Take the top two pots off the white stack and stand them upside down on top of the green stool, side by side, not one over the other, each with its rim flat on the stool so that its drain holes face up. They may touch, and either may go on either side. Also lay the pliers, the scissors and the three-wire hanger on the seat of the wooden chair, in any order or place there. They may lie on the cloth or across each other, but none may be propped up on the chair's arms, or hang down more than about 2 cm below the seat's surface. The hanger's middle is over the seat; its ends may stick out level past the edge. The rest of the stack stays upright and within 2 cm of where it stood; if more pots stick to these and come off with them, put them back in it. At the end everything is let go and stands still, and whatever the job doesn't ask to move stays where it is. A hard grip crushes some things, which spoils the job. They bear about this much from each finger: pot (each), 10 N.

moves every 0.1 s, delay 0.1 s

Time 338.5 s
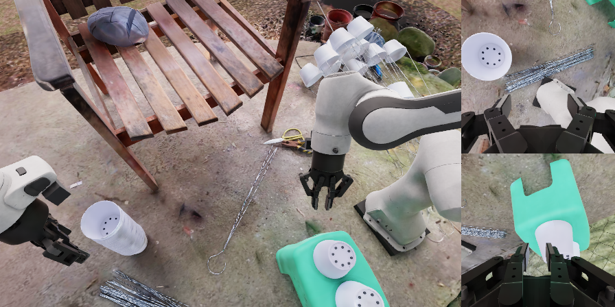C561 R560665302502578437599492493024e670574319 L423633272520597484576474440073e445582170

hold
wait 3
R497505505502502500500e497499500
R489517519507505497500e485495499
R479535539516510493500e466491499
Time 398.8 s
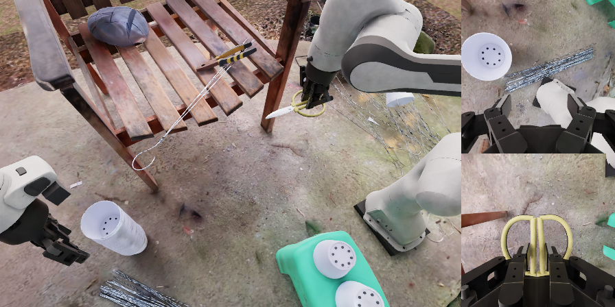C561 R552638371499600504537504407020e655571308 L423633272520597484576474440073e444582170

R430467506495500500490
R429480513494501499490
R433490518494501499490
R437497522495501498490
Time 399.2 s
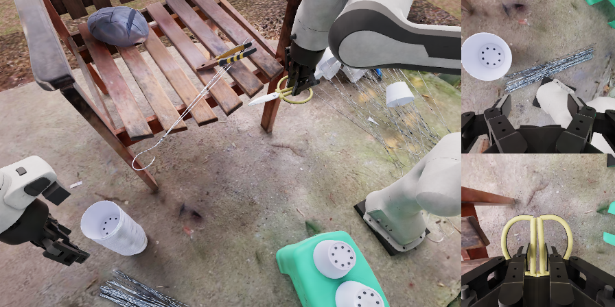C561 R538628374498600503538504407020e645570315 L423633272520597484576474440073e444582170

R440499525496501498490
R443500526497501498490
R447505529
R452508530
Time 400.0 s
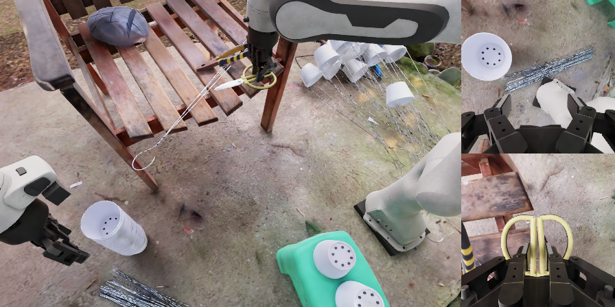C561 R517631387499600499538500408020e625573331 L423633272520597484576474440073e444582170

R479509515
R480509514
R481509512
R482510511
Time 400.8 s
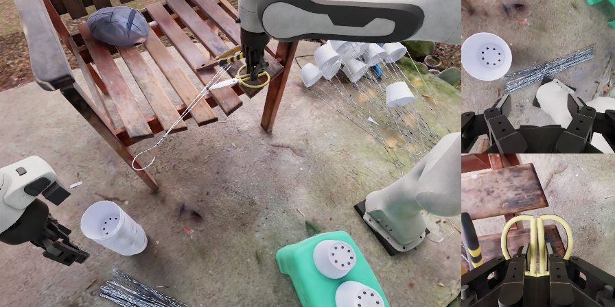C561 R515635391500600499537499407020e620574335 L423633272520597484576474440073e444582170

R484509508
R484507507
R485506507
R485505507
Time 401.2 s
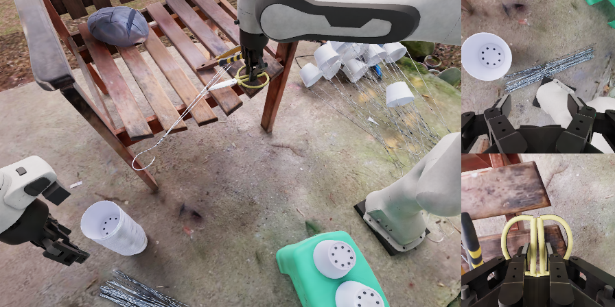C561 R514636391500600499537499407020e619575336 L423633272520597484576474440073e444582170

R485505507
R485505506
R487505505
R489504503
R493502500
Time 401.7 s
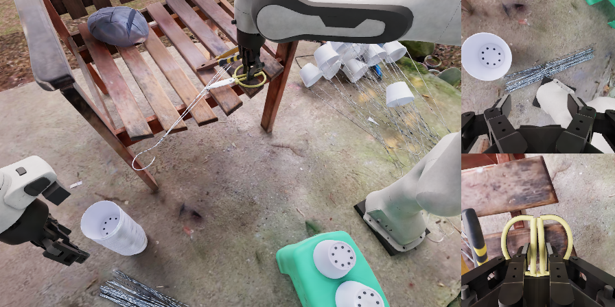C561 R511637393500600499537499407020e618576337 L423633272520597484576474440073e444582170

R496500498
R499498497
R502498497
R503499498
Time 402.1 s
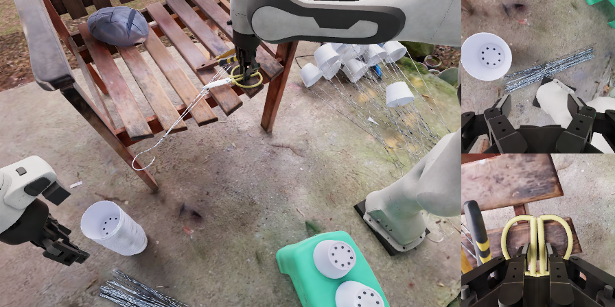C561 R510637393500600499537500407020e616576338 L423633272520597484576474440073e444582170

R504499499
R504499499
R504499499
R504499499
R504499499
R504499499
R504499499
R503500499
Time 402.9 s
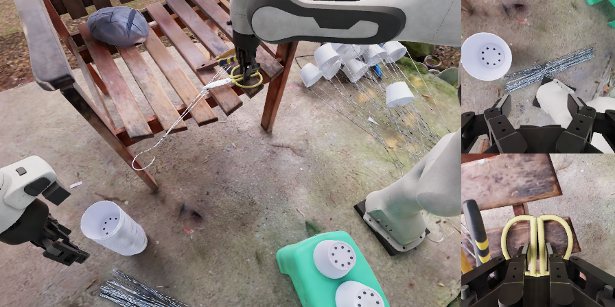C561 R510637393500600499537499407020e616576338 L423633272520597484576474440073e444582170

R503500500
R502501500
R502502500
R502502500
R501502500
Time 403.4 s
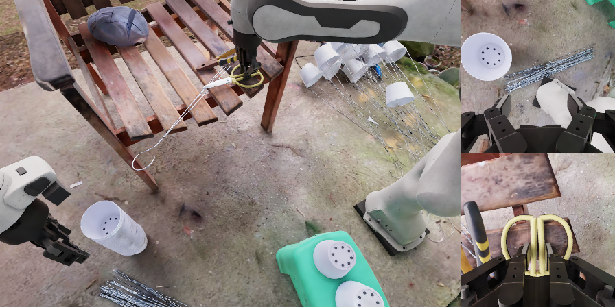C561 R510637393500600499537499407020e616576337 L423633272520597484576474440073e444582170

hold
hold
hold
hold
R499500500500500501514
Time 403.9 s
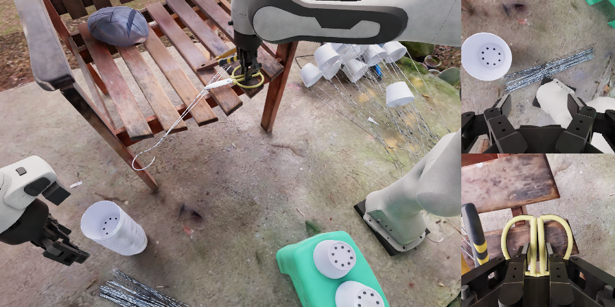C561 R511637393500600499537499407020e617576337 L423633272520597484576474440073e444582170

R499500500500500501514
R499500500500500501514
R499500500500500501508
hold
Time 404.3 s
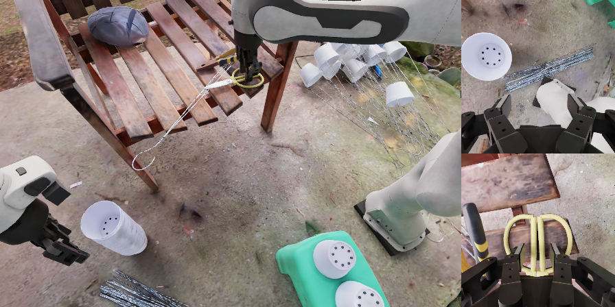C561 R511636393500600500537500407034e617576337 L423633272520597484576474440073e444582170

R500502500
R500502500
hold
hold
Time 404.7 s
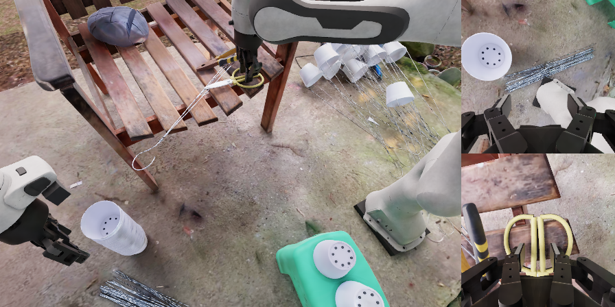C561 R511637393500600500537500407034e617576337 L423633272520597484576474440073e444582170

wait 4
R499496499
R499493499
R502487495
R505482491
R512478480
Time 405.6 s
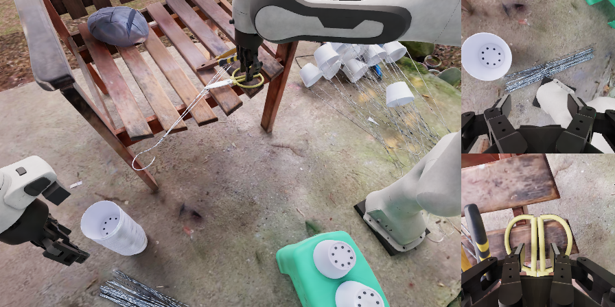C561 R511635393499600501537501407034e619575336 L423633272520597484576474440073e444582170

R519476471
R527480463
R533485458
R533491460
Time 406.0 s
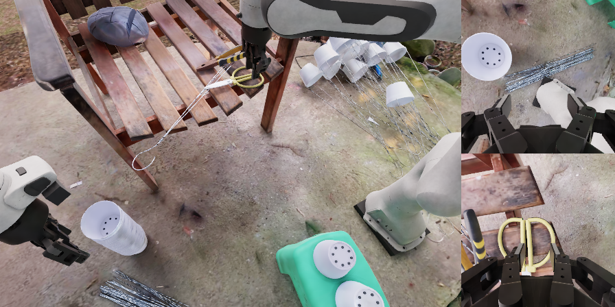C561 R517628387499600501538502407034e624573331 L423633272520597484576474440073e444582170

R538496463
R541499466
R542500468
R545500473
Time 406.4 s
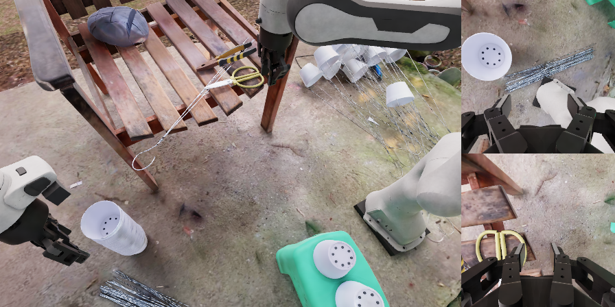C561 R528626378500600501538501407034e635570323 L423633272520597484576474440073e444582170

R545499478
R542499483
R532499487
R526500489
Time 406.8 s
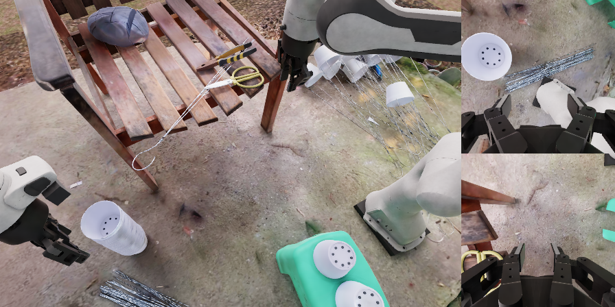C561 R540626374500600502536502407034e645570317 L423633272520597484576474440073e444582170

R521500490
R518500491497499501500
R516499492497499501500
R514499493
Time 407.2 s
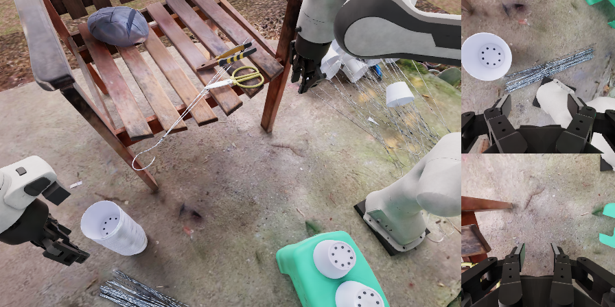C561 R546626373500600502536502407034e650570313 L423633272520597484576474440073e444582170

R511498493
R510498493
R510498493497499500500
R510498493497499500500
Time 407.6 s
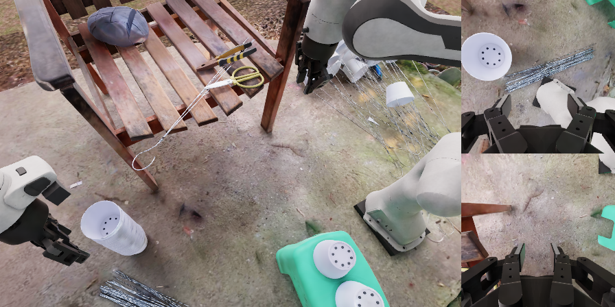C561 R549626373500600502536502407034e652570311 L423633272520597484576474440073e444582170

R509498493497499500500
R507498494497498500500
R505497494497498501500
R503497495
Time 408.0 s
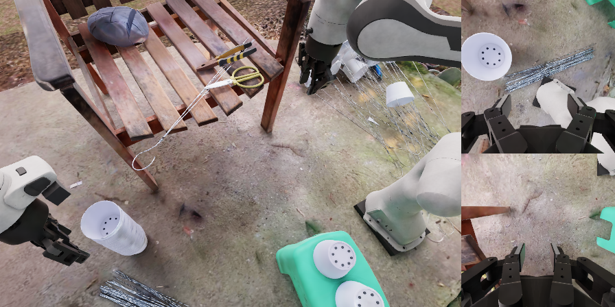C561 R551626372500600502536502407034e654571311 L423633272520597484576474440073e444582170

R502497495
R501498495
R501498495
R502498496
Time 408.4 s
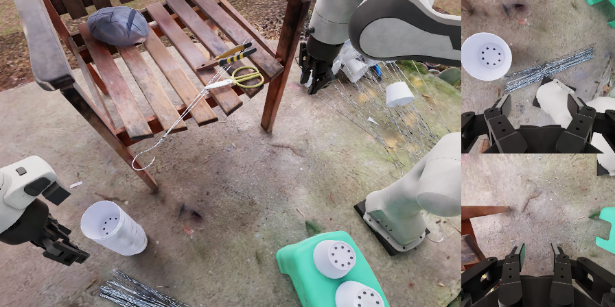C561 R551626372499600501537501407034e654571310 L423633272520597484576474440073e444582170

R502498497
R501499498
hold
hold
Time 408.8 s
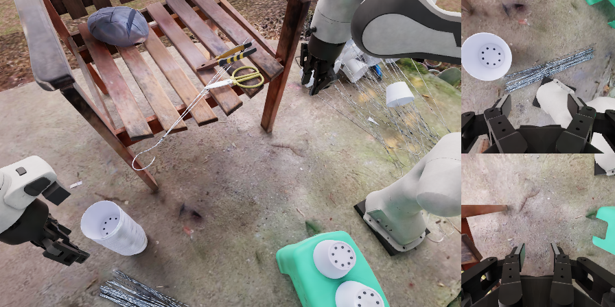C561 R551625371499600499537500407034e655571310 L423633272520597484576474440073e444582170

hold
hold
hold
hold
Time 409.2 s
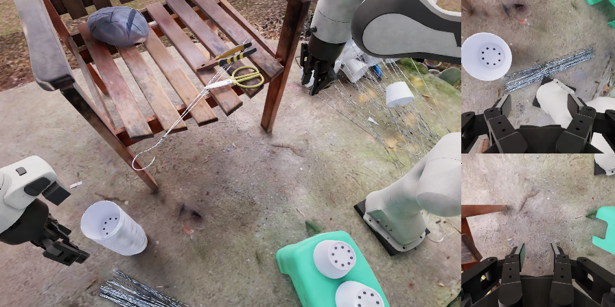C561 R551625371499600499537500407034e655571310 L423633272520597484576474440073e444582170

hold
hold
hold
hold
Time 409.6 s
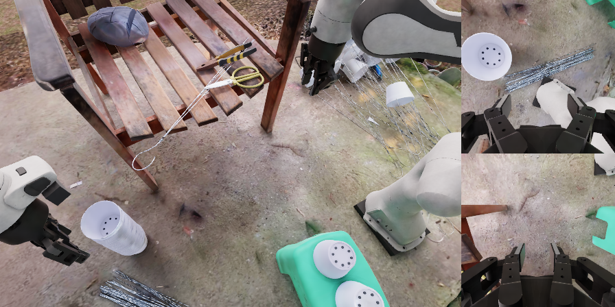C561 R551625371499600499537500407034e655571310 L423633272520597484576474440073e444582170

hold
hold
hold
hold
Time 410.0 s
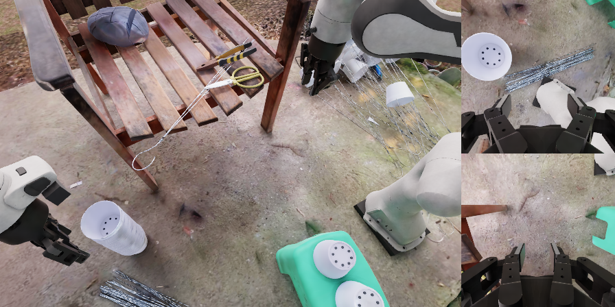C561 R551626371499600499537500407034e655571310 L423633272520597484576474440073e444582170

done
